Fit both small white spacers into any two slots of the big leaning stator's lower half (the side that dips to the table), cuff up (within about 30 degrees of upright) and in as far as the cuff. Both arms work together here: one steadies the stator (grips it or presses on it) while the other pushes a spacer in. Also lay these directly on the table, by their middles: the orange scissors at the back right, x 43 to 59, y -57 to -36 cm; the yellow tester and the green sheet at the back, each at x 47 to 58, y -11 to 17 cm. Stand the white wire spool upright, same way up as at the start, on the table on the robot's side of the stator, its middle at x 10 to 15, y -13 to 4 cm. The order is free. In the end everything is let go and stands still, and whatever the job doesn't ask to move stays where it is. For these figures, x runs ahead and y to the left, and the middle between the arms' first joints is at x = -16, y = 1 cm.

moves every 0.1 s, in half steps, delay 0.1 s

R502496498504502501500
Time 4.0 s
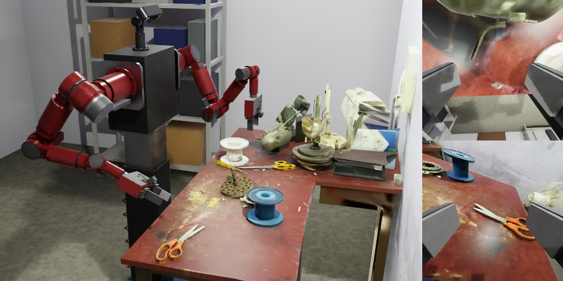C520 R458686611587537468478470407078e333656658 L550685809501600499463499407078e509665828

R505494495508506501500
R519512487524518500500
R532530479540530501500e546552449
R543530477546536502500e571568446
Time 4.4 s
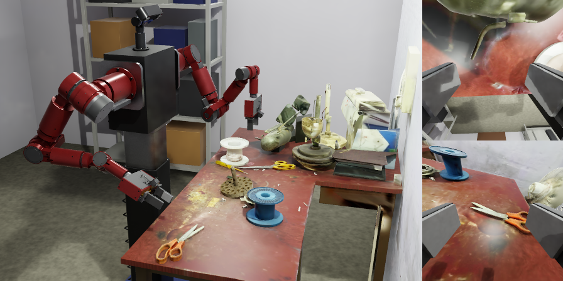C520 R461691607579548462461492408078e342664654 L550685809501600499463499407078e509665828

R545530476548536505500
R546512482546538502500
R548496484542540504500
R547492486542544506500
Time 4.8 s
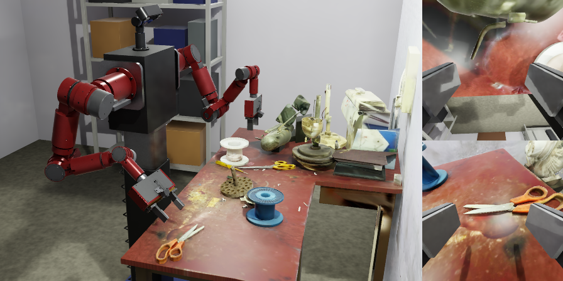C520 R469696603562567459433518428078e368676650 L550685809501600499463499407078e509665828

R545488486541548508500
R542488483539554511500
R540488479534560514500
R529488477526564515500
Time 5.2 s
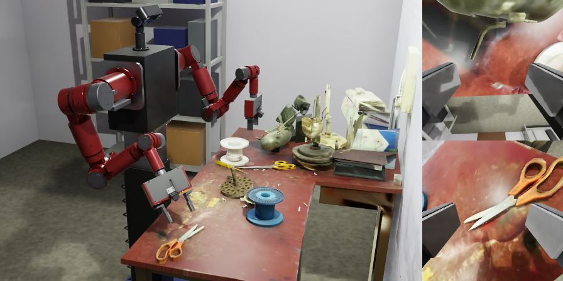C520 R474697599537583459409523465078e399680650 L550685809501600499463499407078e509665828

R517490473519568518500
R503498470512570521500
R496500467504570521500
R487512469498562520500
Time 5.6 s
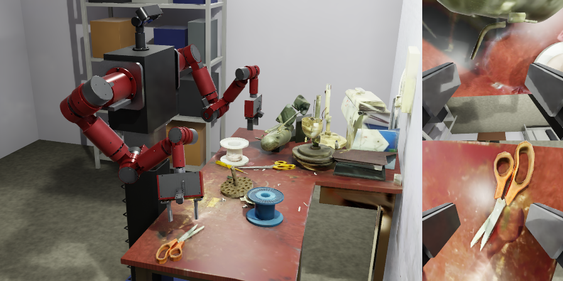C520 R472697591495590457404507526078e426673647 L550685809501600499463499407078e509665828

R483522470494554519500
R485522481496532513500
R492516488499514506500
R495510495500508502500
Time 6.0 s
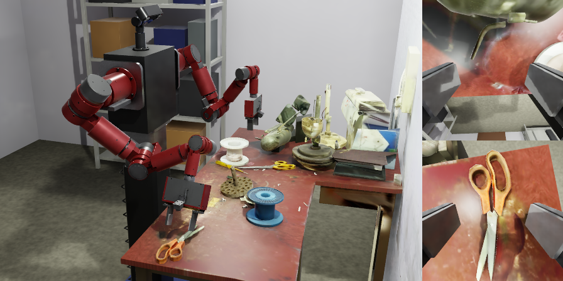C520 R470701588479588458411500546078e432670644 L550685809501600499463499407078e509665828

hold
hold
hold
R500508498
R499518496
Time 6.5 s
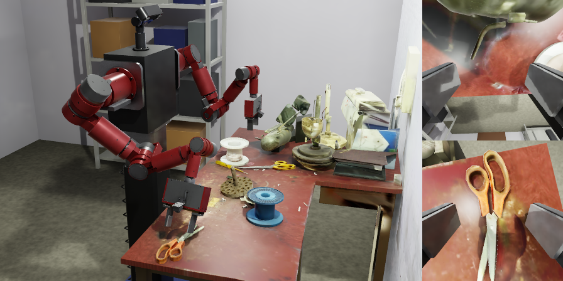C520 R470702588478588458412501547078e432670644 L550685809501600499463499407078e509665828

R496530491
R494540487
R492538490
R493532493
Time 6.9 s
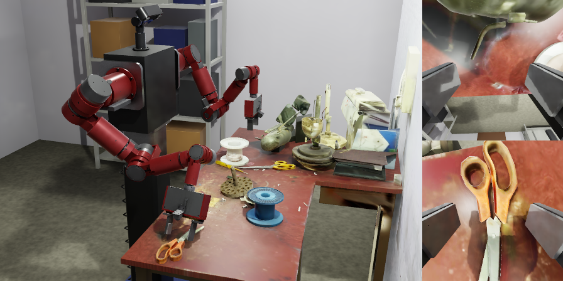C520 R469710585478588458412501547078e429671644 L550685809501600499463499407078e509665828

R497520495
R496512497
R498506500500500500460
R498502500500500500460
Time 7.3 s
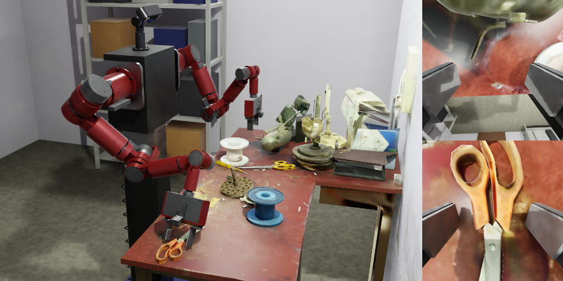C520 R468713585478588458412501547061e428672643 L550685809501600499463499407078e509665828

R500502500500500500460
R500502500500500500460
R500494500500500500460
R500488500502500500460
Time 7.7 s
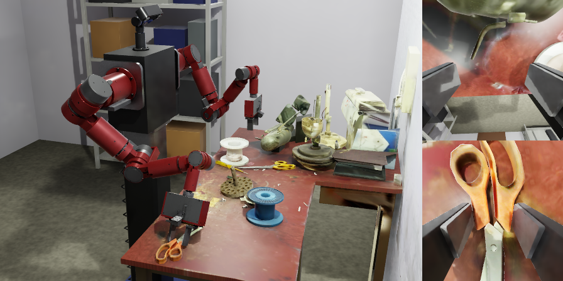C520 R468712585478588458412500547045e429672643 L550685809501600499463499407078e509665828

R500478500
R500470498
R502476498
R502482500
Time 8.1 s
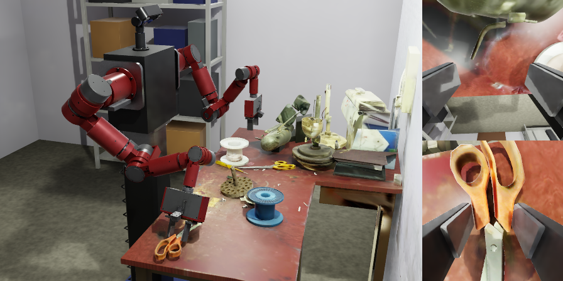C520 R468707585478588459412500547045e430671643 L550685809501600499463499407078e509665828

R502490500
hold
hold
hold
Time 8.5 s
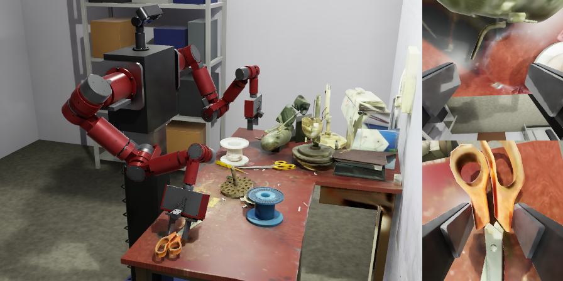C520 R469706584479588458411500546045e431670642 L550685809501600499463499407078e509665828

R515490497498492500490
R528480491498486500490
R564474481500468500490
R596468473500450500490
R610474467500444500490
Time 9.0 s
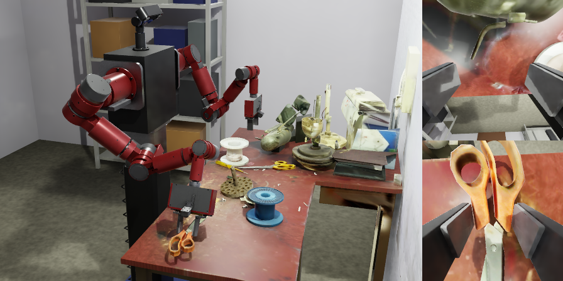C520 R486701580492588454401500517045e436666638 L550685809501600499463499407078e509665828

R618484465500440500490
R621490463498438500490
R620496465498438500490
R612510468500442500490
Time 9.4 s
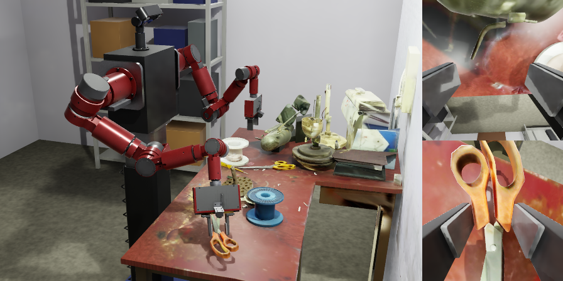C520 R510700574513588455404500473044e442659631 L550685809501600499463499407078e509665828

R604520466500444500490
R576526473500456500490
R550530481500468500490
R528528489500480500490
